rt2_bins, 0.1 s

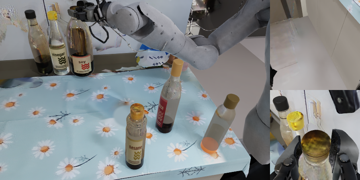R 677 -369 266, 73 -67 -14, -67 -74 0, 39. L 356 451 180, 90 -36 -25, -37 -93 2, 121. Camera 633 402 546, -19 -74 -65, -98 20 6

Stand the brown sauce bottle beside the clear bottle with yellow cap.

0 128 127 125 128 128 128 255 128 128 128 128 128 128 0
